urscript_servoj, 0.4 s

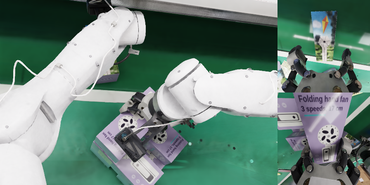R joints 6 -73 -9 -104 -26 -43 62, 313 58 189, 0 24 -97, 69 70 17, 84. L joints 25 -76 -28 -60 31 50 -64, 572 142 92, 34 8 -94, 22 -98 0, 119. Camera 135 211 849, 35 -22 -91, -1 -97 23
servoj([0.1034, -1.2768, -0.1563, -1.8130, -0.4493, -0.7581, 1.0798]) # right
rq_move(77) # right
servoj([0.4422, -1.3200, -0.4829, -1.0502, 0.5350, 0.8651, -1.1176]) # left
rq_move(2) # left

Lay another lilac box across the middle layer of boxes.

servoj([0.0754, -1.2852, -0.1673, -1.7966, -0.4881, -0.7668, 1.0635]) # right
rq_move(133) # right
servoj([0.4736, -1.3422, -0.5436, -1.0349, 0.6132, 0.8440, -1.1481]) # left
rq_move(1) # left
